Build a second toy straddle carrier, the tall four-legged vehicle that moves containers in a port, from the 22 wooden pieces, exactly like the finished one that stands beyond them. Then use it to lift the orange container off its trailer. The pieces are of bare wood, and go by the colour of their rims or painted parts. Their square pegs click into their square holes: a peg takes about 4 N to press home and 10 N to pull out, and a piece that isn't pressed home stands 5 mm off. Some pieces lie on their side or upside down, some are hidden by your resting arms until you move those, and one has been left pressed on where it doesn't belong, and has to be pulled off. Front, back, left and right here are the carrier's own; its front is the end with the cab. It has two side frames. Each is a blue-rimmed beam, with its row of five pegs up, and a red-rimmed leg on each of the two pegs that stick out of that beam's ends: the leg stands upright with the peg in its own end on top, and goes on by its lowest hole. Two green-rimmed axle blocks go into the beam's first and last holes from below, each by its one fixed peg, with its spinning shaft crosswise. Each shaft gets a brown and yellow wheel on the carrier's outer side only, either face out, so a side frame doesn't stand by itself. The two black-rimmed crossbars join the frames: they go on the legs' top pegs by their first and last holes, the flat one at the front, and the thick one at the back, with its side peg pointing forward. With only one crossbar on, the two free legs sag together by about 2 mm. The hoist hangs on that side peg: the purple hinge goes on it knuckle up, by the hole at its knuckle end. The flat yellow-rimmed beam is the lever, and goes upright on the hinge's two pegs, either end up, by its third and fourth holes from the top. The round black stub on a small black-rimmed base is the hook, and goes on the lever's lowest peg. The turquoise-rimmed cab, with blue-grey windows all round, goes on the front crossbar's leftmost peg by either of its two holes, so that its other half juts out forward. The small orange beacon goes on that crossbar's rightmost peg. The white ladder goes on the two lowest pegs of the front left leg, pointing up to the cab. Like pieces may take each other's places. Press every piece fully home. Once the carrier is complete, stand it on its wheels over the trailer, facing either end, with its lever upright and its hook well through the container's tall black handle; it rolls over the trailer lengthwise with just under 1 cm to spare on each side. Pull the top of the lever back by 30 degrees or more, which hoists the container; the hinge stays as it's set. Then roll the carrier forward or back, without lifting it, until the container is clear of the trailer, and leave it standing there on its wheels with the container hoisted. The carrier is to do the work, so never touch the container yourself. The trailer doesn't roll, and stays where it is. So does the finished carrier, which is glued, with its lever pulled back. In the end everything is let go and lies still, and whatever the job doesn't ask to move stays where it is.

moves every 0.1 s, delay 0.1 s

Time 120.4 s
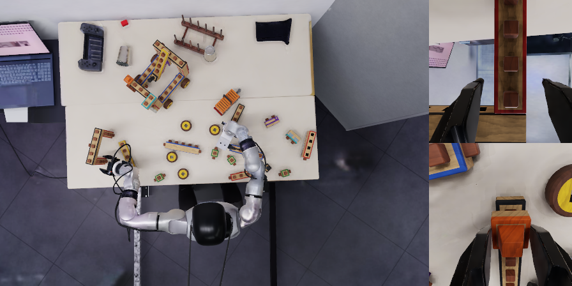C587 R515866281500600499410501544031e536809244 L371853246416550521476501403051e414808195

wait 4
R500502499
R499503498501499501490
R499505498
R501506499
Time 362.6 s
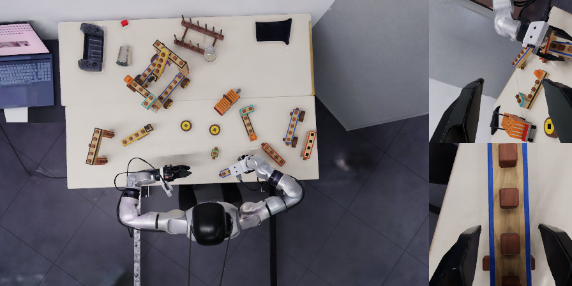C587 R529864242473595487458500591052e574807218 L474820239599503514503592460051e414812195

R495482498501500499500
R490491494501500498500
R488498492501500497500
R492501495
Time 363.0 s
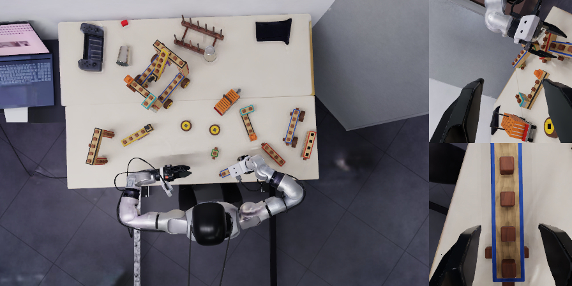C587 R526860240475596488457500590052e573805219 L474820239599503514503592460051e414812195

R497501498
hold
hold
hold
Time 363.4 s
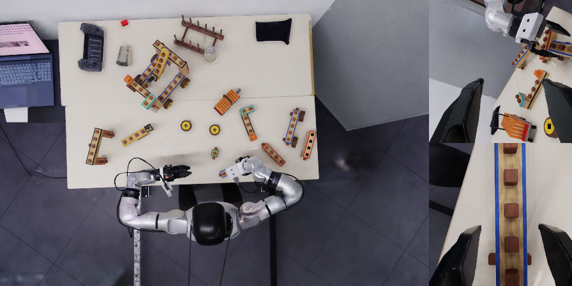C587 R526860240476596487457501590052e573805220 L474820239599503514503592460051e414812195

R499503501
R499507500
R497514499
R496520498
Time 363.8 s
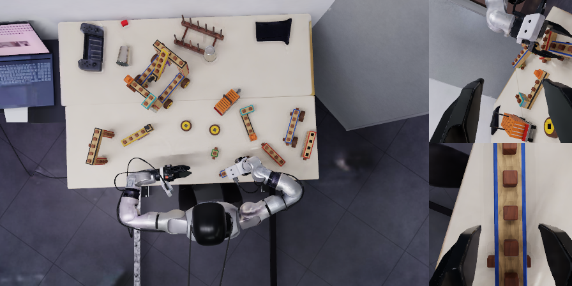C587 R525862240475596488457500590052e572807220 L474820239599503514503592460051e414812195

R496521498
R498520499
R499515500
R499511500
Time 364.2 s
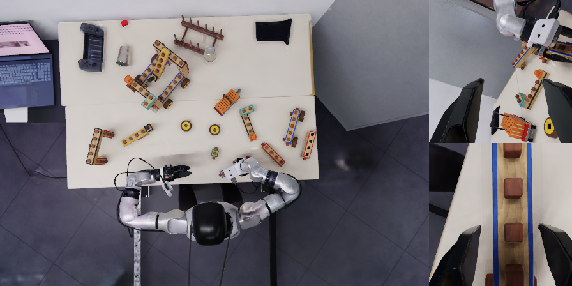C587 R523869239475596488457500590052e571811222 L474820239599503514503592460051e414812195

R500506500501500500460
R500504500500500500460
R501502500500500500462
R501501500500500499470
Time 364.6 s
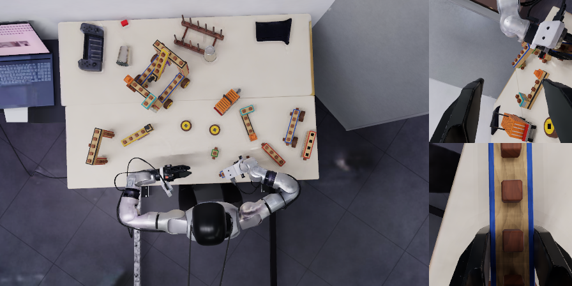C587 R523870239475596488457500590031e571812222 L474820239599503514503592460051e414812195

R501501500500500500470
R501502500500500500470
hold
hold
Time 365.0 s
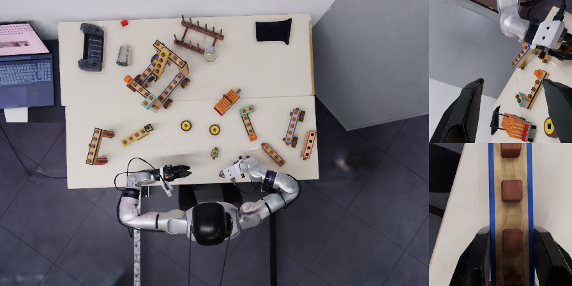C587 R523870239475596488457500590031e571811222 L474820239599503514503592460051e414812195

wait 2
R500494499
R500487499
R498478503500505501490
R494472507499508504490
R487477518499521509490
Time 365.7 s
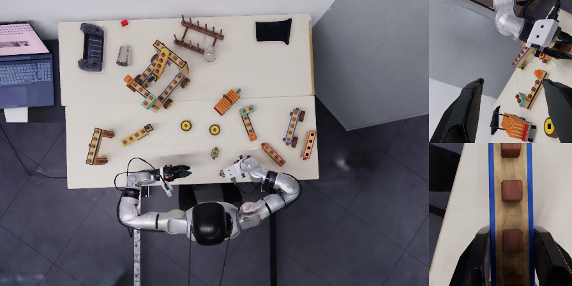C587 R522864241472596491464499593031e571810222 L474820239599503514503592460051e414812195

R482483527498531513490
R479486535498538515490
R480487537498540515490
R485492531498533512490
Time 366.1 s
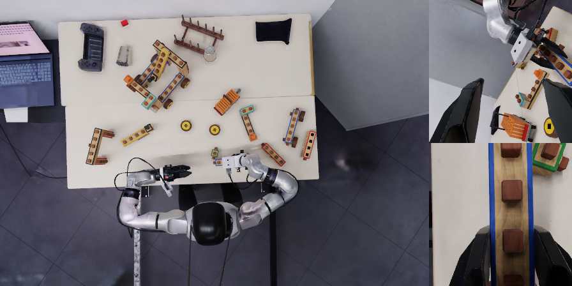C587 R516860251457590502500498600031e570813224 L474820239599503514503592460051e414812195

R489496524498525509490
R495501515500514505490
R498504507501506503490
R500502503
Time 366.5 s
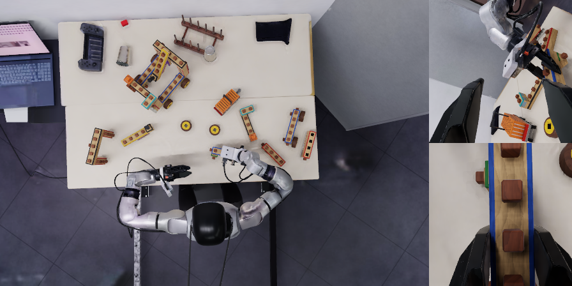C587 R514862256452587510522501597031e567818225 L474820239599503514503592460051e414812195

R497499503
R498497503
R498497502
R498497502
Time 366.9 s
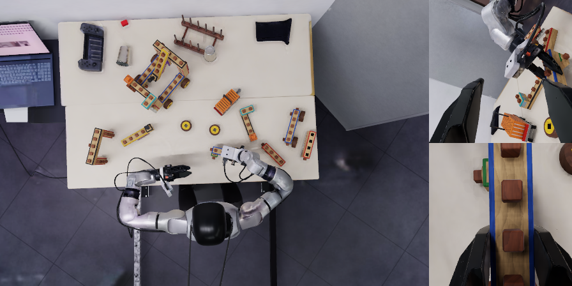C587 R513862256451587511522501597031e567819225 L474820239599503514503592460051e414812195

R499497502
R499497501
R499497501
R499498501
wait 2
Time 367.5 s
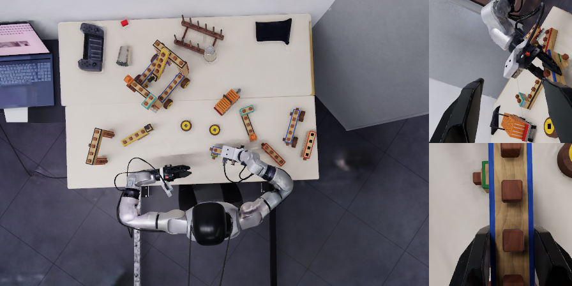C587 R513861256451587511522500597031e568819225 L474820239599503514503592460051e414812195

hold
R499500497
R498500493
R499503491
R499505489
R499505492
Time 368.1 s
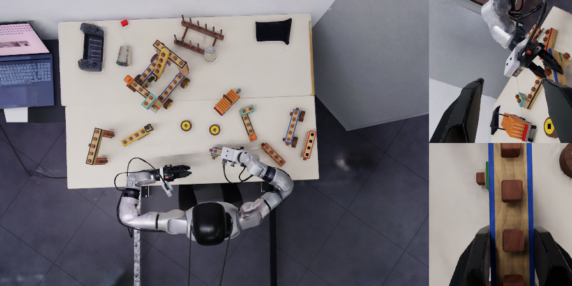C587 R513862254451586512522499597031e568819224 L474820239599503514503592460051e414812195

R499505495
R499504497
R499503498
R499502498
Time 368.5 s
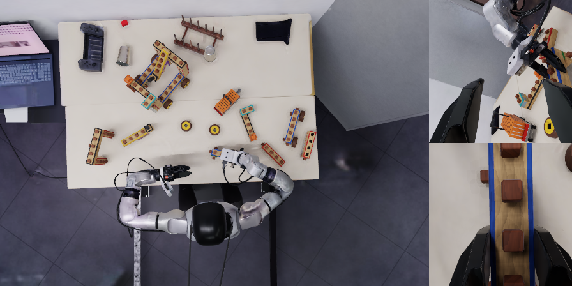C587 R513862254451586512522499597031e568820224 L474820239599503514503592460051e414812195

R499503497
R499503497
R499502498
R499502498
R500502498
hold
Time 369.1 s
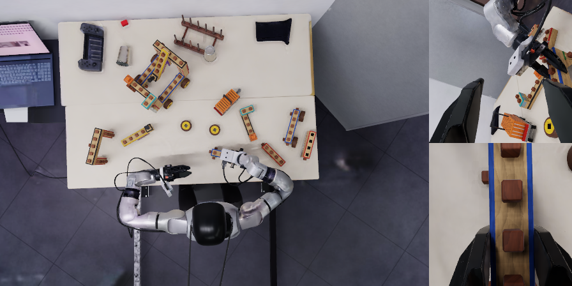C587 R512863253451586512522499597031e568820223 L474820239599503514503592460051e414812195

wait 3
R501500499
R502500498
R502501499
R501501500
R500501501
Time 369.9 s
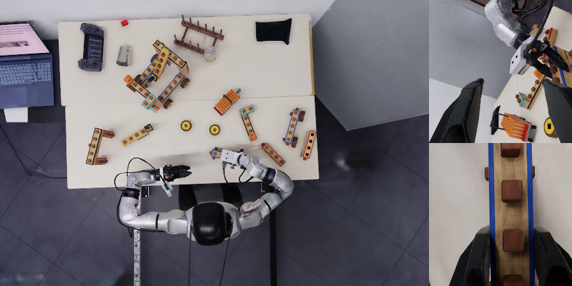C587 R513863252451587511522500598031e568821223 L474820239599503514503592460051e414812195

R501502501
R501502501
R501502501
R502503501
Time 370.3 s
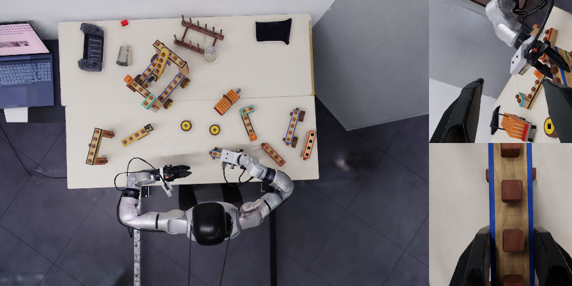C587 R512864252450586511522500598031e568821223 L474820239599503514503592460051e414812195

R502504501
R502505501
R502507501
R503506501
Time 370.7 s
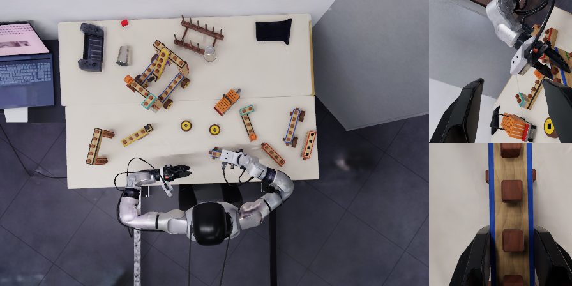C587 R512864252449586512521499598031e568821223 L474820239599503514503592460051e414812195

R504506500
R504505499
R504505499
R505505499499501498490
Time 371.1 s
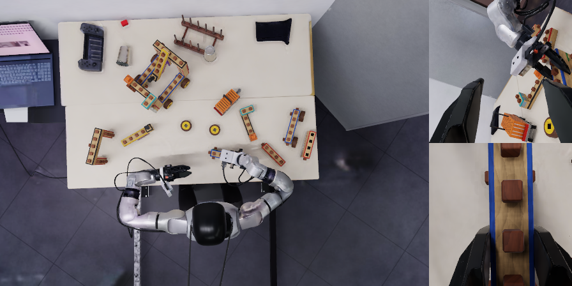C587 R511864253449585512521499598031e568821223 L474820239599503514503592460051e414812195

R505505499
R504504499
R504504499498501498490
R504503499
R503503498
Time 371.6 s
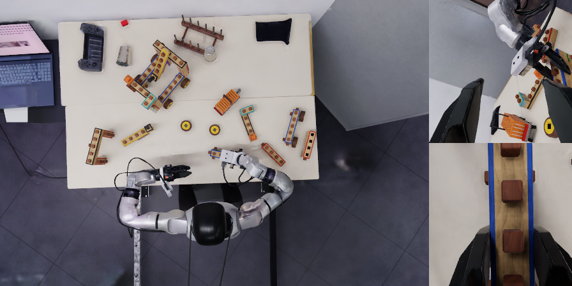C587 R511864253449585512521499598031e568821223 L474820239599503514503592460051e414812195

R503503498
R503503499
R502502499
R502501499
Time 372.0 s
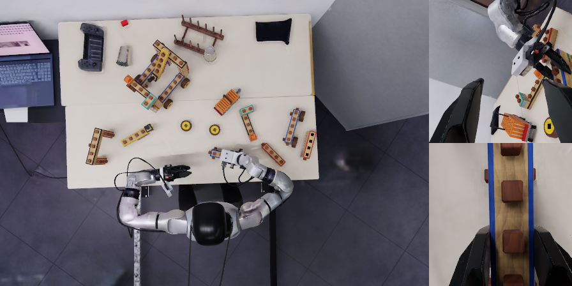C587 R512865253450586512521499598031e568821223 L474820239599503514503592460051e414812195

R502501499
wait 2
R502504499
R504507498499501498490
R504509497
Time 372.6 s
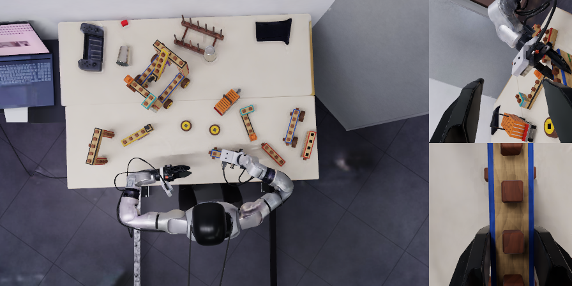C587 R512865253450586511521499598031e568821223 L474820239599503514503592460051e414812195

R505511496498501498490
R505510497498501498490
R504509497498501498490
R504509497498502497490
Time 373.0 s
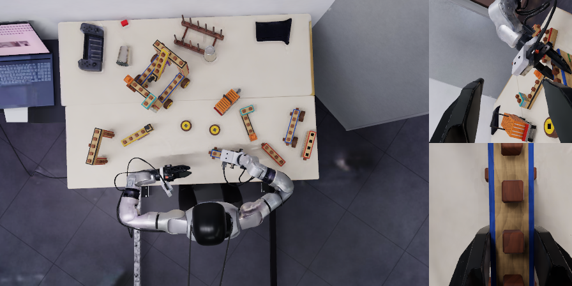C587 R512865253449585511520499598031e568821222 L474820239599503514503592460051e414812195

R504509497498502497490
R503507498498502498490
R501505499499501499490
R501504499
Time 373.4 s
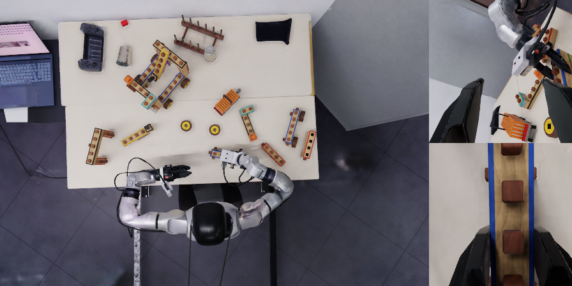C587 R512865253450586511520499598031e568821222 L474820239599503514503592460051e414812195

R500503500500501500490
R501503499
R501503500
R500503500
R501503500
R501503499
R501503500
R501503500
R501503500
R501503500
R501504500
R501504499
R501503500
R501503500
R500503499499501498490
R500502500499501496490
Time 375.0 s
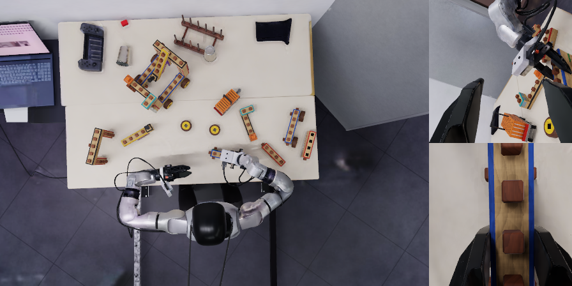C587 R512865253451586511521499598031e568821223 L474820239599503514503592460051e414812195

R500501500499501495490
R500500499499501495490
R500500499499500496490
R499499499
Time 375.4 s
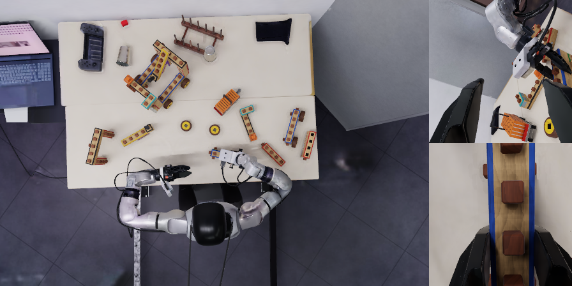C587 R512865253455589511521499598031e566821225 L474820239599503514503592460051e414812195

R499500500
hold
hold
R498499499
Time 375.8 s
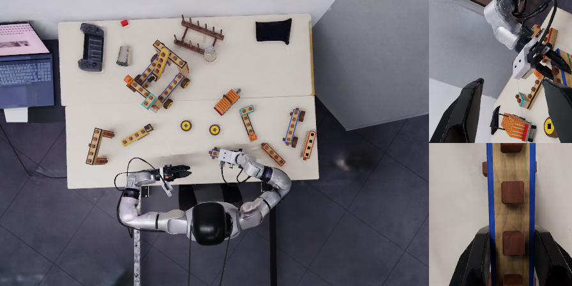C587 R512865253457590511521499598031e566821226 L474820239599503514503592460051e414812195

R498499499
hold
R501502499499501499490
R503505497498501499490
R504507496497501498490
R504509494497501498490
R504508495497501498490
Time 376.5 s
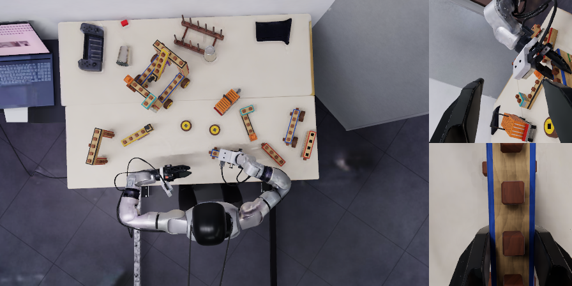C587 R512865253457590510522499598031e565821226 L474820239599503514503592460051e414812195

R504508495497501498490
R504508495497501498490
R504508495497501498490
R502504497498501499490
R500501499499500500490
R499500499500500501490
R498499500
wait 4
R499499500500500499490
R498498500500500497490
R498498500500500496490
R499498500500500496490
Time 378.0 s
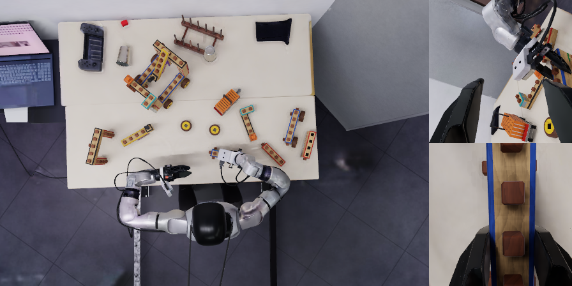C587 R512865253461591510522499597031e564821228 L474820239599503514503592460051e414812195

R499498500
R499498500500499498490e498492506
R498498500e499492504
R498499500
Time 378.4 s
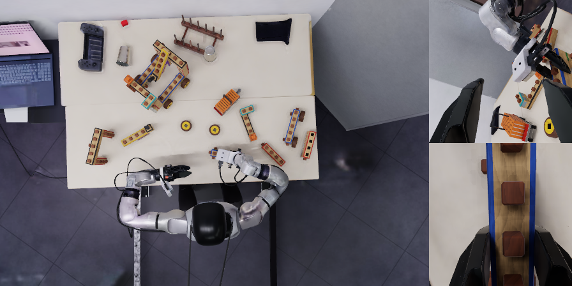C587 R512864253464593510522498598031e563820229 L474820239599503514503592460051e414812195

R498499500
R498499500
R498499500
R498499500
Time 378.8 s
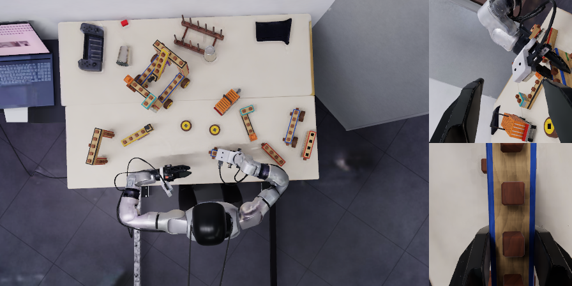C587 R512865253464593510522498598031e563819229 L474820239599503514503592460051e414812195

R498499500
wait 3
R502503498498501499490
R504507495497501498490
R505509494496501497490
R507511492496501497490
R506510493496501497490
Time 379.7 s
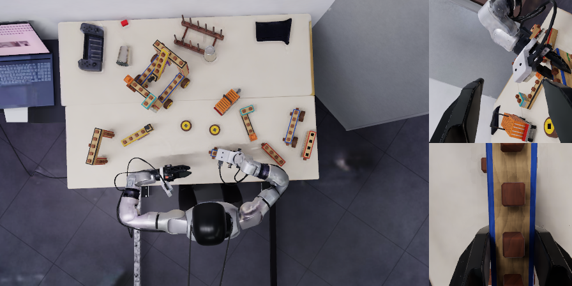C587 R513865252464593509522499597031e563819229 L474820239599503514503592460051e414812195

R505508494497501498490e502497499
R505508494497501498490e502497500
R504508493496500498490
R501503496498500499490
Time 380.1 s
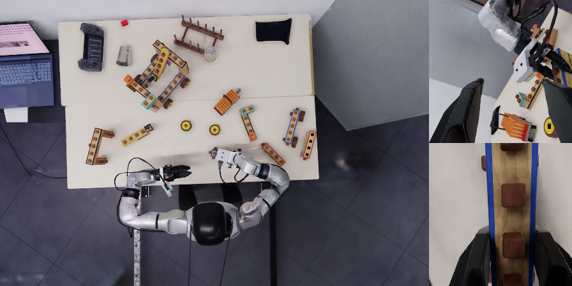C587 R513865252464593509522499598031e563818230 L474820239599503514503592460051e414812195

R498499500500500500490
R497497500501500501490
R497496501501499502490
R497497502
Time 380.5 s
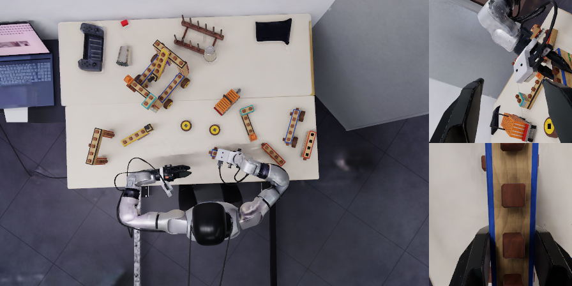C587 R513865252465593509523499597031e563818230 L474820239599503514503592460051e414812195

R498497502
R497497503
R497497503
R498497503
R498497503
R498498502
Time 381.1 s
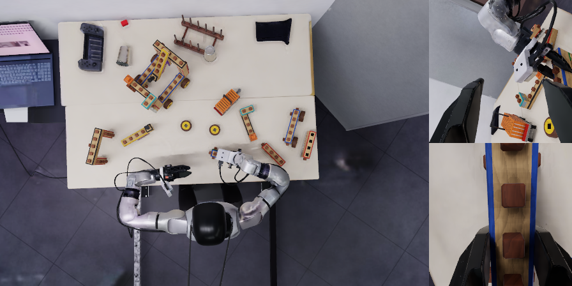C587 R512865252464593508522500598031e564818230 L474820239599503514503592460051e414812195

R499498503
R499498502
R500499502
hold
hold
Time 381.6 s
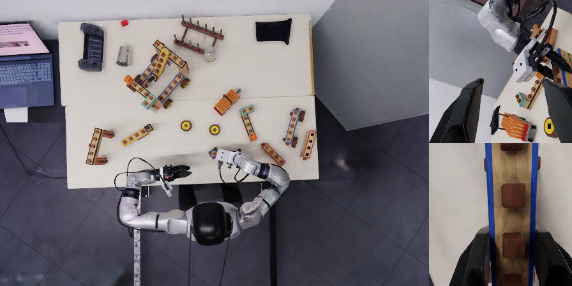C587 R512865252463593509522499598031e564818230 L474820239599503514503592460051e414812195

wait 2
R500497500
R500495500
R500492499
R500490498
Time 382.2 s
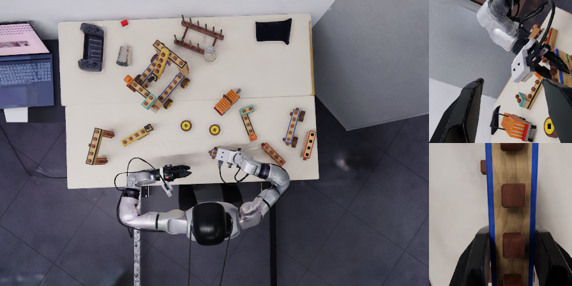C587 R512863253463592510522498598031e564817230 L474820239599503514503592460051e414812195

R500489497
R500489497e501486503
R500490497e501484503
R499492497
